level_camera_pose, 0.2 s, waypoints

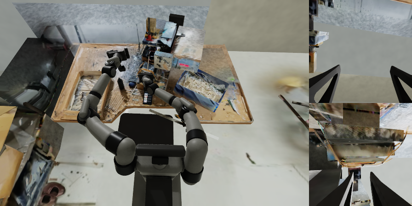R -61 943 832, 4 42 91, -100 1 4, 29. L -239 742 860, -3 25 97, -99 14 -7, 89. Camera 1192, 0 86 52, 100 1 0
R485736458504542591400501504029 L440686465497525597401514493089

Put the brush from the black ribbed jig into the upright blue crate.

R485738460503542591400500503028 L440686465496525597401513493090
